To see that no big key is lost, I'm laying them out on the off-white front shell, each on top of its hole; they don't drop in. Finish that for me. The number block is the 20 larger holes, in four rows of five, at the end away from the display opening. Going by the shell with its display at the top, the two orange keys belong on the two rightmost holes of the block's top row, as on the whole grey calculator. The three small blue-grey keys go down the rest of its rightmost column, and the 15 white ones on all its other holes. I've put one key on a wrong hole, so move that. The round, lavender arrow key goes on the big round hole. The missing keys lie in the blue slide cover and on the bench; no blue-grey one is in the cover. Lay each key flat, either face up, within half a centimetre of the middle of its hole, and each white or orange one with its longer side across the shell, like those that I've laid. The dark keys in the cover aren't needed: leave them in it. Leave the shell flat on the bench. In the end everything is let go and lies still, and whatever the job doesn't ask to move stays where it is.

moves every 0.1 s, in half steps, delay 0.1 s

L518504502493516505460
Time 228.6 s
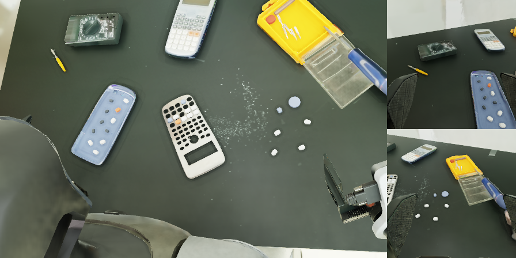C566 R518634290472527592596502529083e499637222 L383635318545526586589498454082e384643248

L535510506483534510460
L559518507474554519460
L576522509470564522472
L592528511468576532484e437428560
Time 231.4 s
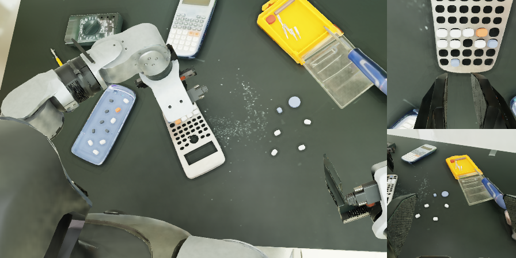C566 R518634290472527592596502529083e499637222 L447668328499600499408499460021e411613303

hold
L506504501
L512508501
L508514501
L500520502
L496520500
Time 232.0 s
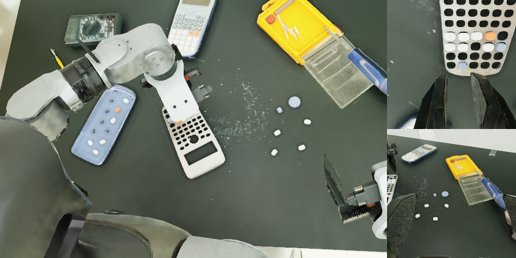C566 R518634290472527592596502529083e499637222 L449669329500600500408500460021e412614303

L496522497
L494514497
L496510497e502494502
L496508497e500492502
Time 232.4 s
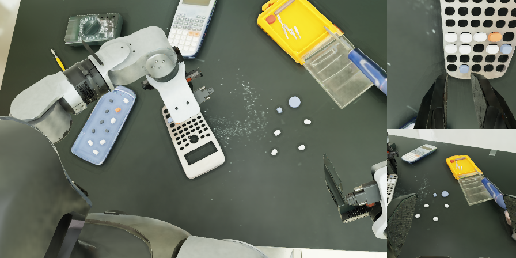C566 R518634290472527592596502529083e499637222 L449671329500600500408500460021e413614302

L495508495
L496506497
L496504499
L496502499
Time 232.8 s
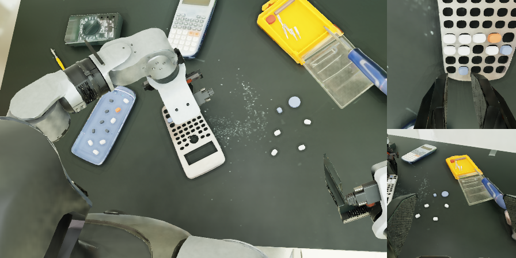C566 R518634290472527592596502529083e499637222 L449671328499600500408499461021e413613303

hold
hold
hold
hold
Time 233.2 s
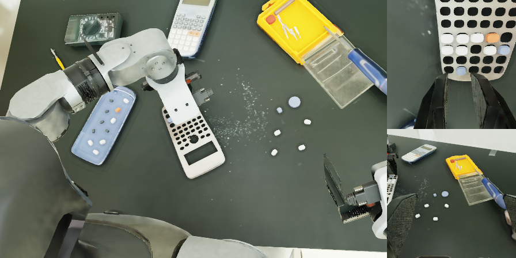C566 R518634290472527592596502529083e499637222 L449672328499600499408499460021e413613303

hold
L500500500500500500485
L500500500500500500485
L500500500500498500493
hold
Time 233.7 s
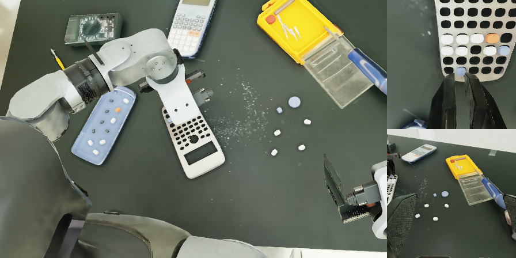C566 R518634290472527592596502529083e499637222 L449672328499600499408499460008e413613303

hold
hold
L500492500
L500482500
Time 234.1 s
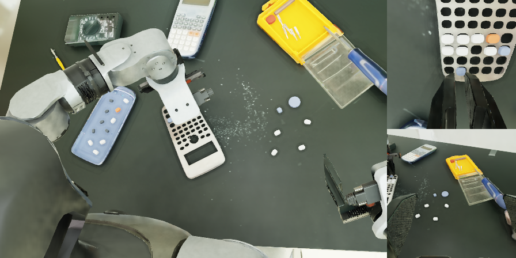C566 R518634290472527592596502529083e499637222 L449672328499600499409499459008e412613303

L486472488
L473466477
L467486464
L470508455498504496500
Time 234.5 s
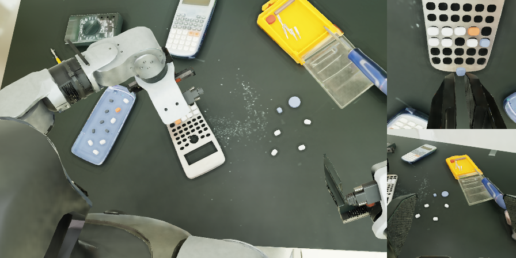C566 R518634290472527592596502529083e499637222 L444668327499600500409499458008e407611303

L480518470e469494496
L496514486e492490501
L503512494
L501506496
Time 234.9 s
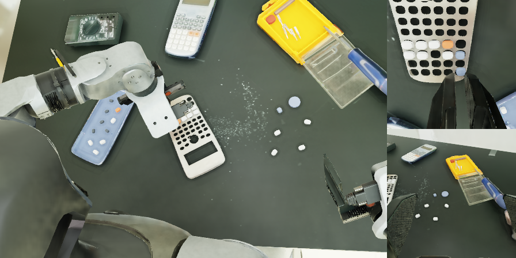C566 R518634290472527592596502529083e499637222 L440670322499600499409499459008e401610302

hold
hold
hold
hold
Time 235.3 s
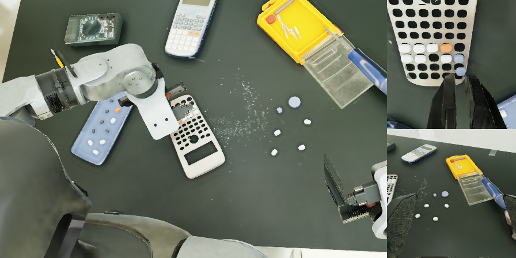C566 R518634290472527592596502529083e499637222 L441670322499600498409499459008e401610302

L502500502502500500507
L502500502502500500507
L502500502500502500505
hold
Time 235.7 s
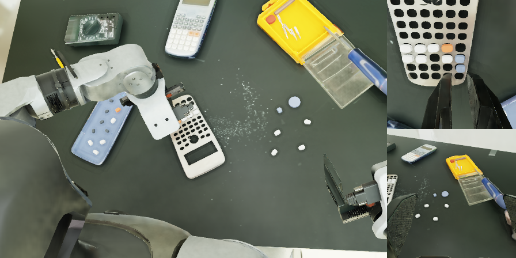C566 R518634290472527592596502529083e499637222 L441670322499600499409499459014e401610302

hold
hold
L498492500
L498484500
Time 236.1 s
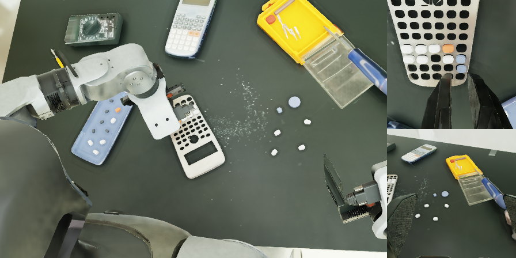C566 R518634290472527592596502529083e499637222 L441670322499600499409499460014e401610302

L485476506500524500500
L473472511500546498500
L448478523498578498500
L428488533498596500500
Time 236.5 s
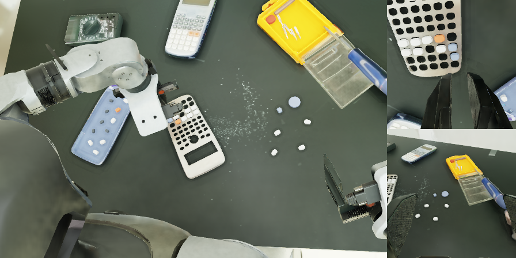C566 R518634290472527592596502529083e499637222 L437665324500600500402500482014e401607303

L412500535498608502500
L401510532497608504500
L412522521495594509500
L413528517496576515500
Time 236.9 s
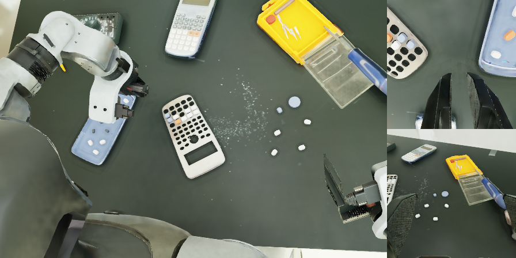C566 R518634290472527592596502529083e499637222 L427666330505600501408504538014e402605303

L439520514499546512500
L465512506501522510500
L484504502501504506500
L490502501
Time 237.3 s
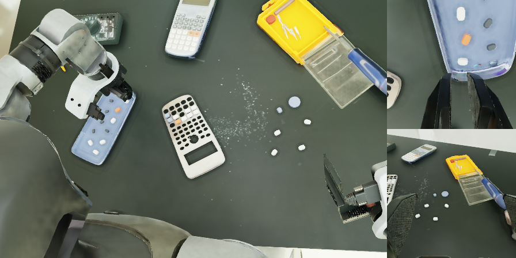C566 R518634290472527592596502529083e499637222 L420669332501600499421501561014e403604303

L490502501
L492502499
L494502501
L496502500
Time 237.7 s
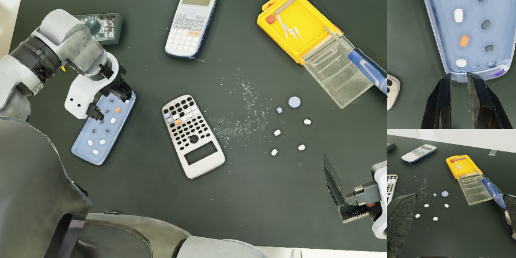C566 R518634290472527592596502528083e499637222 L419669332500600499421500561014e403604303

hold
hold
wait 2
L500508498500504500500
L500518496500506500500
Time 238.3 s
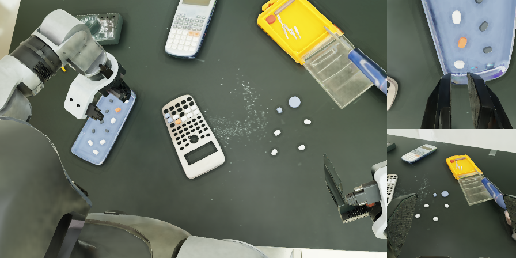C566 R518634290472527592596502528083e499637222 L418669332499600499421499561014e403604303

L502520498500506498500
L500518498
L500510500
L502506498
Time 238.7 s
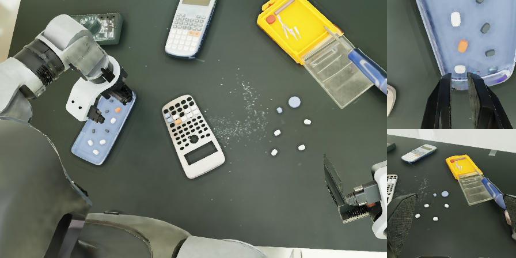C566 R518634290472527592596502528083e499637222 L418672332499600499422500563014e403605303

hold
hold
L502504498
L502502498
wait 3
L500502500500500500492
L500502500500500500492
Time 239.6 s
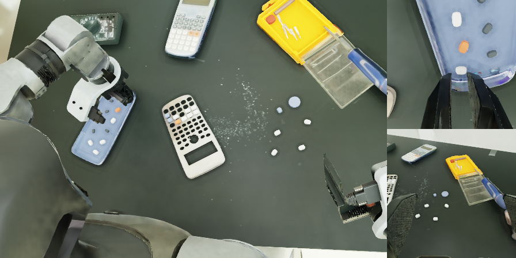C566 R518634290472527592596502528083e499637222 L419672332500600499423500563010e403605303

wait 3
L500492498
L500482498
L517468492500476500500
L539458489500452500500
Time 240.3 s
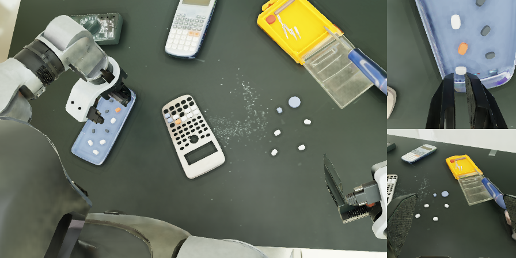C566 R518634290472527592596502528083e499637222 L418670332497600500421497561009e403606303

L581462474497420494500
L606472461497402492500
L631480454496388486500e490516497
L630488442491380491500e512512501
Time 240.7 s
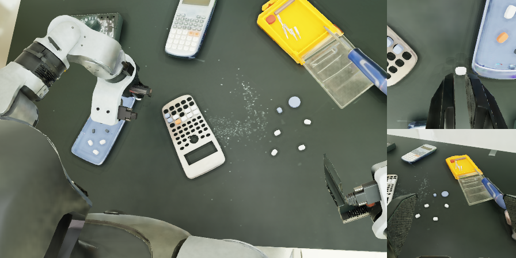C566 R518634290472527592596502528083e499637222 L433666329499600503401498514009e404609303

L599508451492398497500
L578518466494412497500
L538518485498446498500
L516512496500474496500
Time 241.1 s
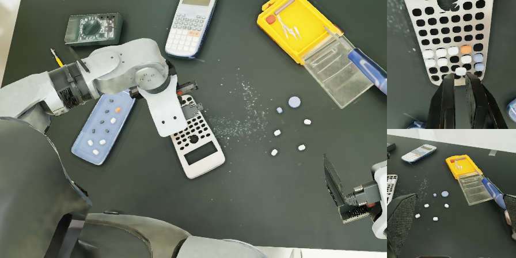C566 R518634290472527592596502528083e499637222 L448670322498600499407498462009e407612303

L506502501500492496500
L506498499e502492502
L506496501e502490502
L506494497
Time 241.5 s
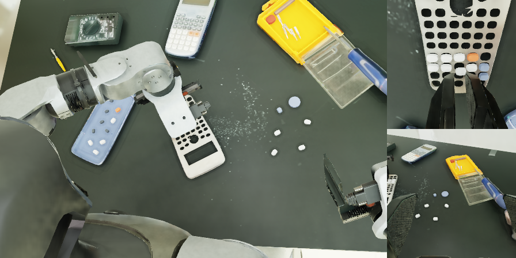C566 R518634290472527592596502528083e499637222 L447671322498600499409498459009e408613303

L506494499
L506494499
L506494499
L506494499
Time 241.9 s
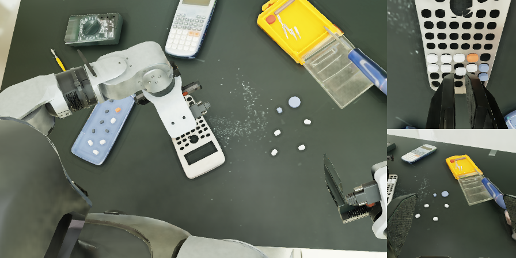C566 R518634290472527592596502528083e499637222 L447671322498600499409498459009e408612303

L504494501
L502496502
hold
hold
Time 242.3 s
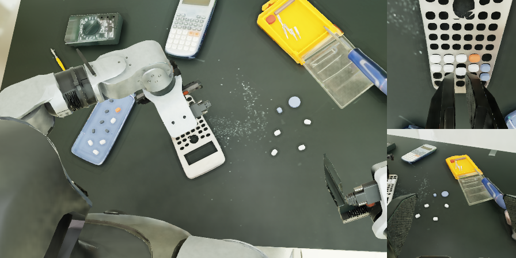C566 R518634290472527592596502528083e499638222 L448670322499600499409499459009e408612303

hold
L500500500500500500507
L500500500500500500507
L500500500500500500505
hold
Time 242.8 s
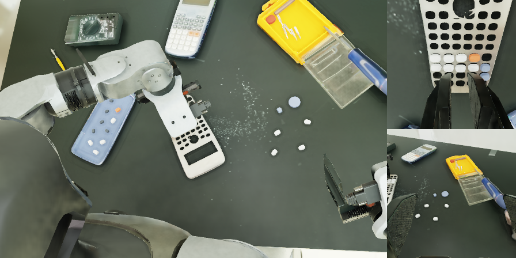C566 R518634290472527592596502528083e499638222 L448670322499600499409499459015e408612303

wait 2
L500494500
L500486500
L476478499500488500500
L451474498500476500500
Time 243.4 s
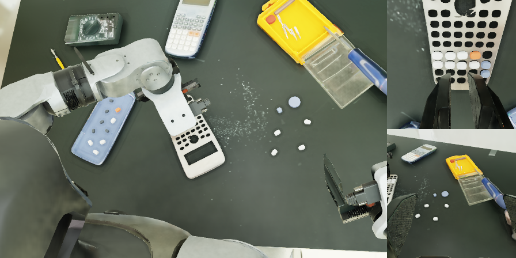C566 R518634290472527592596502528083e499638222 L448669323500600499409500459015e406611303

L415480494500460500500
L392488491498452500500e408476473
L380502489498448500500e407480463
L376512489496448500500
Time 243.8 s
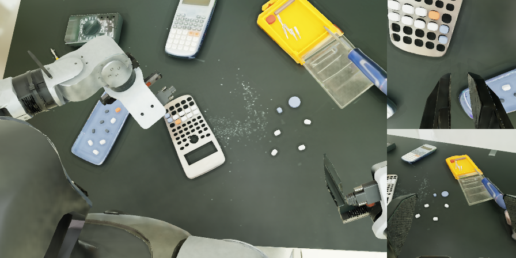C566 R518634290472527592596502528083e499638222 L430665324499600500423500436015e393607300

L400526490496456500500
L428534491498464498500
L465526494500480498500
L481514496500490500500
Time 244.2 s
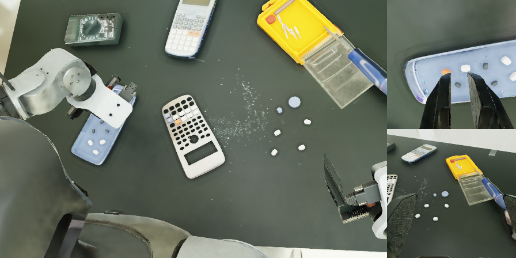C566 R518634290472527592596502528083e499638222 L412669323500600499444499417015e382606293

L498506496
L498506496
L498506496
L496506497
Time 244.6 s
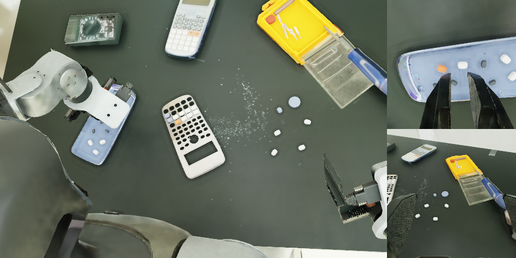C566 R518634290472527592596502528083e499638222 L413669323500600500444500417015e381606293

L498504496
L498504496
L498502498
hold
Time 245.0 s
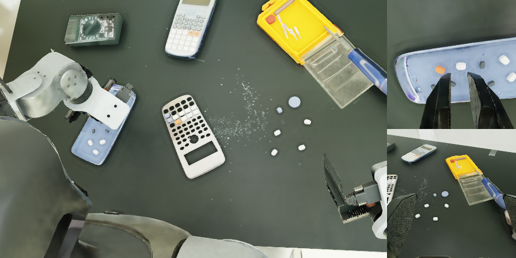C566 R518634290472527592596502528083e499638222 L412669322500600499445499417015e381607293

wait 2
L498508500
L498516500
L498518502
L500516502
L500508502
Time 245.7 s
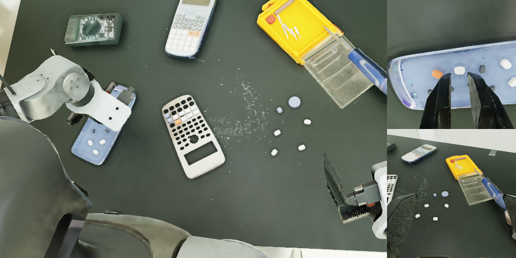C566 R518634290472527592596502528083e499638222 L412672322500600499445499416015e381608293

hold
hold
hold
L500500502500500500491
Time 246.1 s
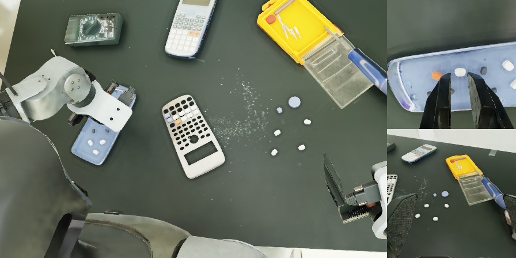C566 R518634290472527592596502528083e499638222 L412672322500600499445499416015e382608293

L500500500500500500491
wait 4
L498492500
L500482500
L520468502500512500500
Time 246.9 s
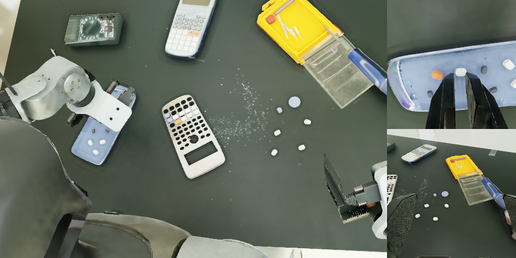C566 R518634290472527592596502528083e499638222 L412672322500600499445499416009e382608293

L540458501500526500500
L579466502500542498500
L605476499500552498500
L619490503500556500500
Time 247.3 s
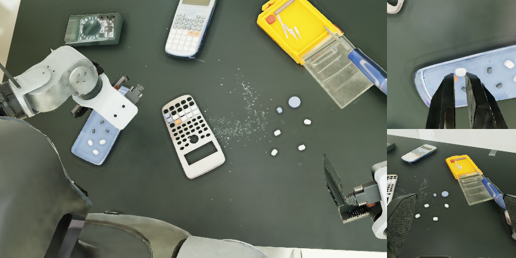C566 R518634290472527592596502528083e499638222 L421667322500600499431499427009e386606296

L615500504500554500500
L589514505500546502500
L569522506500540502500
L533520508502522502500
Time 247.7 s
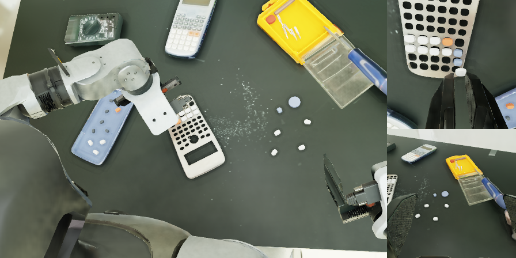C566 R518634290472527592596502528083e499638222 L442668322500600498411499455009e401609302

L511514509502510502500
L499506506
hold
hold
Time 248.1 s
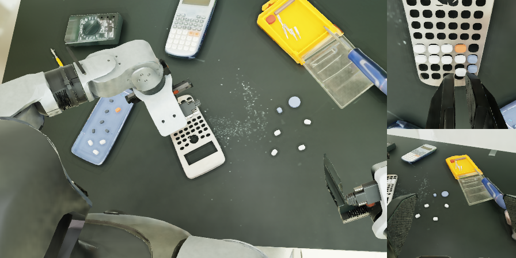C566 R518634290472527592596502528083e499638222 L444670323499600499409499459009e405610303

hold
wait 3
L502498500500500500507
L502498500500500500507
L500498500500500500505
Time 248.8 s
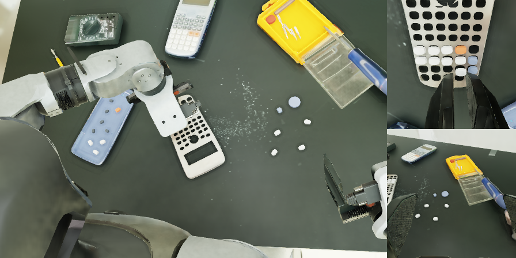C566 R518634290472527592596502528083e499638222 L444670323499600499409499459013e405610303

hold
hold
hold
L498492502
L500486502
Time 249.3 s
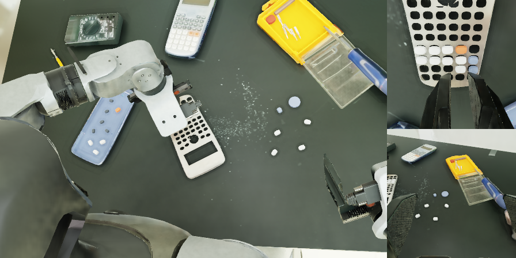C566 R518634290472527592596502528083e499638222 L444670323499600499409499459015e404610303

L475478491500504498507
L453472482500508498507
L417476466500514498500
L397486452498520498500
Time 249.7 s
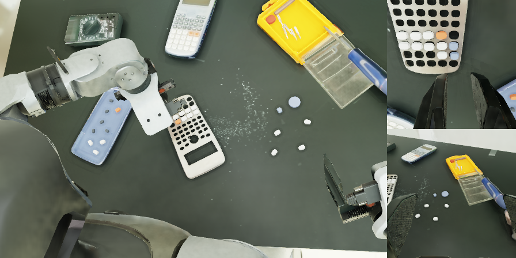C566 R518634290472527592596502528083e499638222 L437667322499600500408499460022e397607301

L377498449498520498500
L384512444498526496500
L407526451498524498500
L429534460496522499500
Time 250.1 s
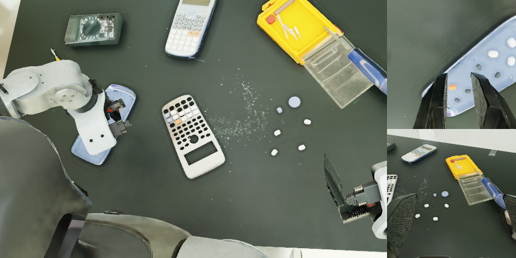C566 R518634290472527592596502528083e499638222 L411666315499600501405499468022e380603291

L465534476496514499500
L480530486498506500500
L495524493
L497520492
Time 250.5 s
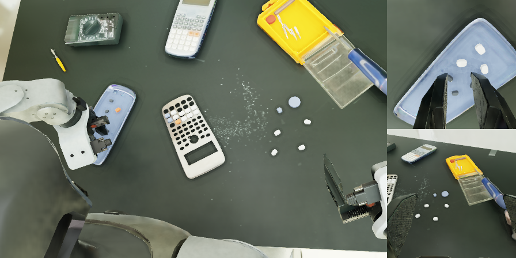C566 R518634290472527592596502528083e499638222 L407670312500600500403500475022e376603288

L497512494
L497508494
L497508494
L499506492
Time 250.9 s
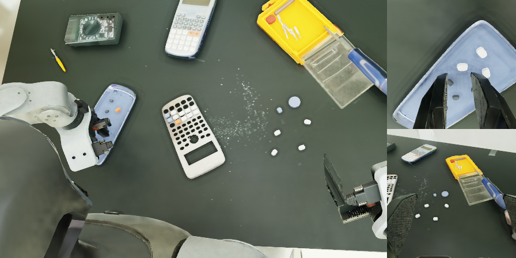C566 R518634290472527592596502528083e499638222 L408671312500600500403500475022e376603288

L499506492
L497504494
L498504496
hold
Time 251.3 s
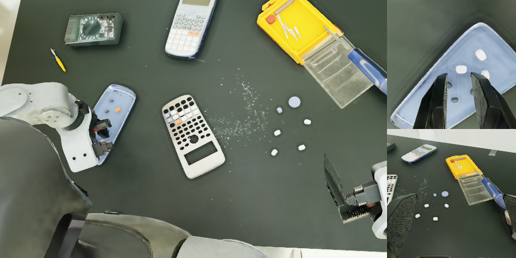C566 R518634290472527592596502528083e499638222 L407672312500600499403499475022e376604288

hold
hold
hold
L500500500500500500485
L500500500500500500485
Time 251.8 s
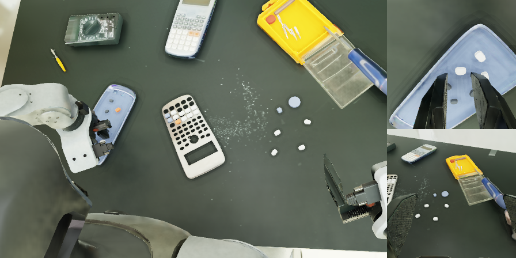C566 R518634290472527592596502528083e499638222 L407672311500600499403499475018e376604288

L500500500500500500492
hold
hold
hold
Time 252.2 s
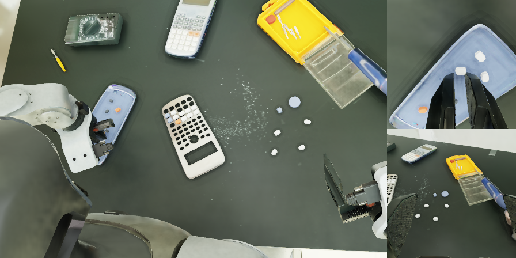C566 R518634290472527592596502528083e499638222 L407672311499600499403499474009e376603288

L500490500
L500482500
L519470506500498500500
L540462511498496498500
L573466523500492498500
L596474530500488498500
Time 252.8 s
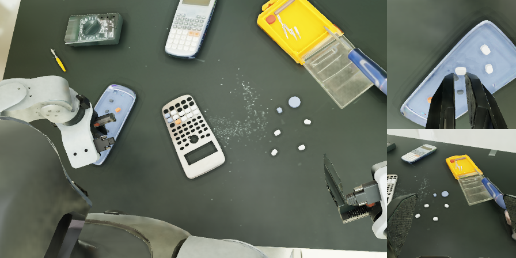C566 R518634290472527592596502528083e499638222 L412667313498600499404498473009e380603291

L614484540500484498500
L615488546502480500500
L613496547502480500500
L610500545502482498500
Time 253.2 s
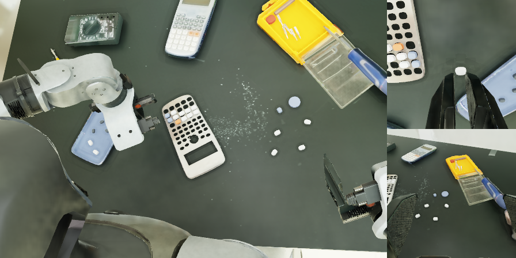C566 R518634290472527592596502528083e499638222 L432667318499600498405499469009e392606299

L586508540502484498500
L566512532502486498500
L531510526502488500500
L518508514
